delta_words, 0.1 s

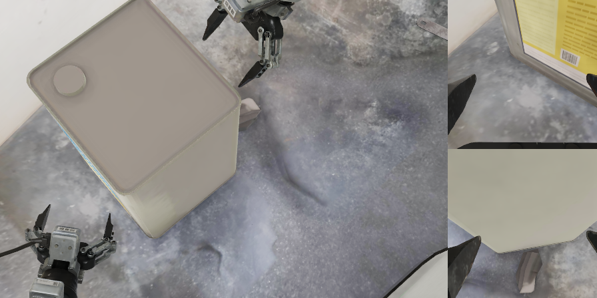R -4 842 428, -55 75 -38, -56 1 83, 100. L -250 1003 226, 3 50 87, 98 14 -12, 101. Camera 1102, 0 95 32, 100 0 0

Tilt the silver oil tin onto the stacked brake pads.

R left 13 up 35 tipnear 1 ccw 6 tipleft 3 open 1 L left 15 down 20 away 38 cw 6 tipleft 1
